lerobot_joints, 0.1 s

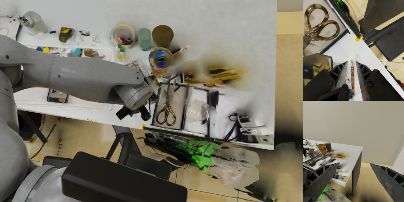R joints -146 -45 137 -78 55 -15 68, 250 -506 223, 85 45 -27, 47 -88 0, 78. L joints 33 -48 11 -110 17 41 -62, 263 102 28, 1 0 -100, -85 53 -1, 21. Camera 96 -15 864, 25 8 -97, 31 -95 0
{"right_j1.pos": -146.3, "right_j2.pos": -45.1, "right_j3.pos": 137.2, "right_j4.pos": -77.9, "right_j5.pos": 54.7, "right_j6.pos": -15.2, "right_j7.pos": 68.2, "right_grip.pos": 100, "left_j1.pos": 32.7, "left_j2.pos": -48.1, "left_j3.pos": 11.1, "left_j4.pos": -109.9, "left_j5.pos": 16.8, "left_j6.pos": 41.5, "left_j7.pos": -62.0, "left_grip.pos": 27}

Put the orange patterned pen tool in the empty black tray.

{"right_j1.pos": -146.3, "right_j2.pos": -45.1, "right_j3.pos": 137.2, "right_j4.pos": -77.9, "right_j5.pos": 54.7, "right_j6.pos": -15.2, "right_j7.pos": 68.2, "right_grip.pos": 100, "left_j1.pos": 33.1, "left_j2.pos": -48.3, "left_j3.pos": 11.3, "left_j4.pos": -109.3, "left_j5.pos": 16.9, "left_j6.pos": 41.2, "left_j7.pos": -61.6, "left_grip.pos": 26}
